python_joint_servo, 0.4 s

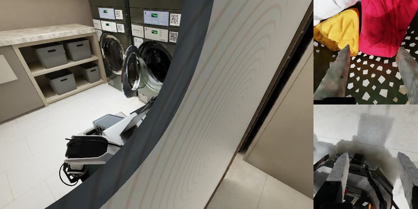R joints 49 95 -51 8 -20 31, 270 -106 458, 23 22 -95, 14 -97 -19, 60. L joints 52 142 -17 -53 -18 -76, 73 519 253, -8 9 -99, 82 57 -2, 61. Camera 537 -355 1182, -56 59 -59, 72 69 0
right.servo_j([0.847, 1.651, -0.898, 0.144, -0.350, 0.542])
right.gripper.move(0.060)
left.servo_j([0.904, 2.471, -0.303, -0.917, -0.322, -1.326])
left.gripper.move(0.061)

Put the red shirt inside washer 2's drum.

left.servo_j([0.871, 2.497, -0.309, -0.969, -0.334, -1.339])
left.gripper.move(0.059)
